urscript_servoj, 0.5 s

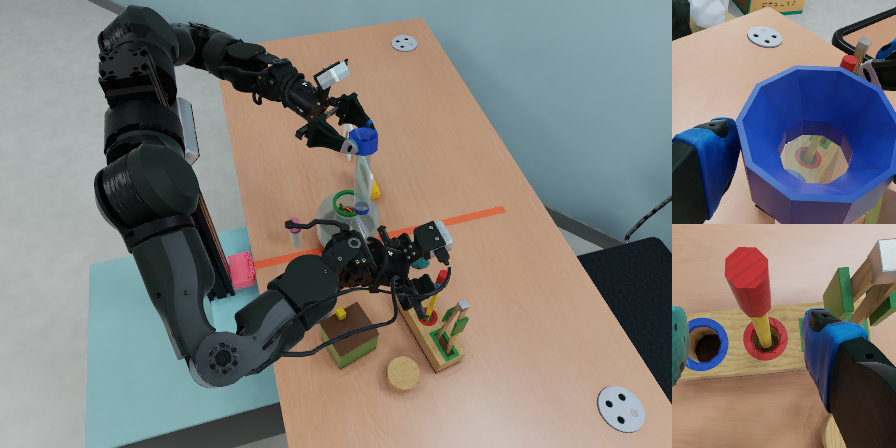R joints 28 64 -41 103 68 -25 -36, 370 -243 235, 73 3 -68, 5 -100 1, 39. L joints -35 -48 53 115 -66 3 14, 323 -9 333, 59 -79 -17, -77 -61 20, 52. Camera 122 -561 922, 15 55 -82, 96 -27 0
servoj([0.4940, 1.1223, -0.7097, 1.7979, 1.1847, -0.4440, -0.6242]) # right
rq_move(147) # right
servoj([-0.6040, -0.8439, 0.9223, 2.0059, -1.1529, 0.0529, 0.2522]) # left
rq_move(111) # left

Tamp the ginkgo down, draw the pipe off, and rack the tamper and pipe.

servoj([0.4198, 1.1878, -0.6922, 1.8495, 1.2121, -0.4170, -0.5486]) # right
rq_move(145) # right
servoj([-0.6822, -0.5564, 1.0311, 1.7876, -1.0337, 0.0966, 0.2535]) # left
rq_move(225) # left
